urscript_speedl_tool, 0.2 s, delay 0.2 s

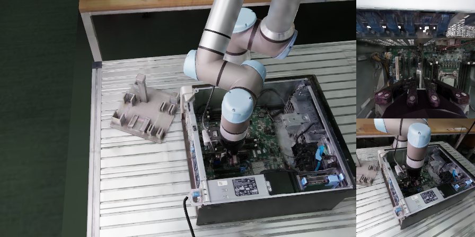R 167 984 508, 6 100 3, -12 -3 99, 16. Camera 1055, 0 83 55, 100 0 0

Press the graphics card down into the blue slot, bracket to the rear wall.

speedl(in_tool([-0.001, 0.006, 0.006, 0.00, 0.00, 0.00]), a=5)
rq_move(178)
